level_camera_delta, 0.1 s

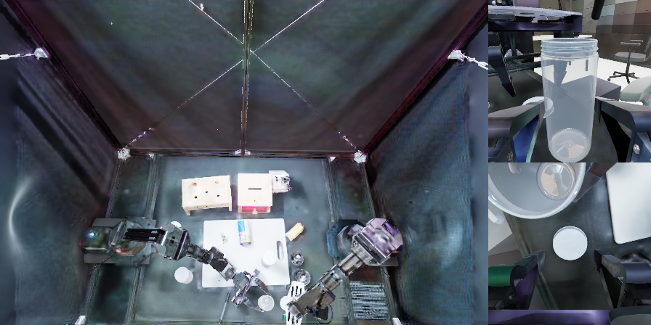R 200 1190 -7, 0 100 0, 23 0 97, 62. L 108 1179 -3, 78 4 -63, -63 0 -78, 48. Camera 1237, 2 89 45, 100 -2 0

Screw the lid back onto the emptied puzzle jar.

R500500500500500500501 L503501506500498501496
